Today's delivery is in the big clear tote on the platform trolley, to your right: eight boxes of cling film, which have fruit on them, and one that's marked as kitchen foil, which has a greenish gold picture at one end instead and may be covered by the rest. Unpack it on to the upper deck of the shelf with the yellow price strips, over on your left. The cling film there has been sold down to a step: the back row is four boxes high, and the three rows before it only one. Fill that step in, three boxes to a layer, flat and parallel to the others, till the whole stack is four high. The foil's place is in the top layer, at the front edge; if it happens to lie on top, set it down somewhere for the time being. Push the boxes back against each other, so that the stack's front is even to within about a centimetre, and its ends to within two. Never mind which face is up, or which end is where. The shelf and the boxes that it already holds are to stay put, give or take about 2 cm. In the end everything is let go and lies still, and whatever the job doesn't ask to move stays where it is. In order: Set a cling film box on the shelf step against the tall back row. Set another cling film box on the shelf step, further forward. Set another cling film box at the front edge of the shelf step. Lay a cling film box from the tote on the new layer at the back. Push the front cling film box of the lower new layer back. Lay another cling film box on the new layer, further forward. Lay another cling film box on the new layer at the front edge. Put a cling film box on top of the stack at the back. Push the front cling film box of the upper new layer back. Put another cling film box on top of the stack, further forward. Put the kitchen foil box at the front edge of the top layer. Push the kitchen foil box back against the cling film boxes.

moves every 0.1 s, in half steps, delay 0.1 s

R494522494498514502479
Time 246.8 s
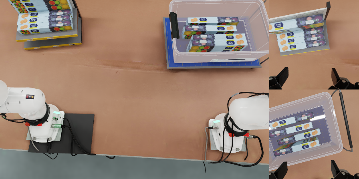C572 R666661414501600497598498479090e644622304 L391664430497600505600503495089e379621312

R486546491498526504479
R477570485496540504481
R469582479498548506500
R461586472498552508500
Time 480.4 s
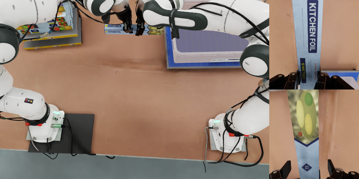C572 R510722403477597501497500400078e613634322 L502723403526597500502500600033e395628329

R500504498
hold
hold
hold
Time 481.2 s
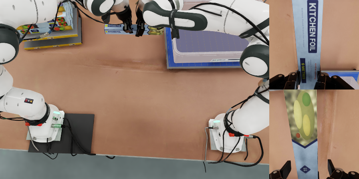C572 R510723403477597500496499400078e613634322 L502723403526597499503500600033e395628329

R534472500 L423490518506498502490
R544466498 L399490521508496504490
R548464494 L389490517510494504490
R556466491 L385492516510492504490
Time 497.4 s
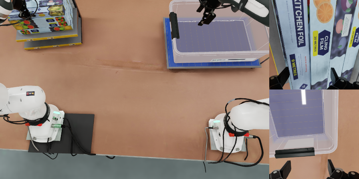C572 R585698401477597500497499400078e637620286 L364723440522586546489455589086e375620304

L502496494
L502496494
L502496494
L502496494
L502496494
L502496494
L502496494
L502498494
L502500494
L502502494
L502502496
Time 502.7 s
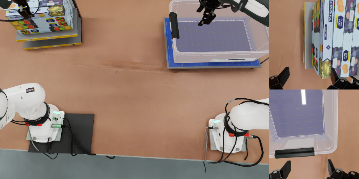C572 R586698401477597500497499400078e637620286 L381694412496595529488470595086e392625273

hold
hold
hold
hold
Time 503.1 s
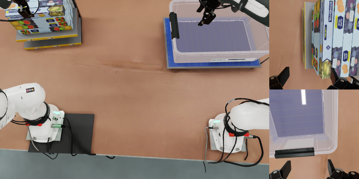C572 R586698401477597500497499400078e637620286 L381694412496595529488470595086e392625273

done
